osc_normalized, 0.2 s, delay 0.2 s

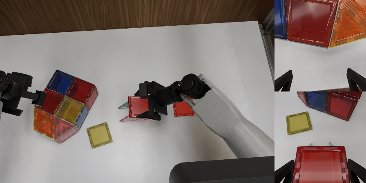R 449 82 90, -1 79 -61, 100 -1 -3, 77. L 491 458 131, 12 -4 -99, -94 33 -13, 82. Camera 146 111 1002, 36 -3 -93, -8 -100 0

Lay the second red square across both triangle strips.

[-0.001, 0.000, -0.009, 0.000, 0.000, 0.000, -0.42, 0.000, 0.000, 0.000, 0.000, 0.000, 0.000, -0.85]
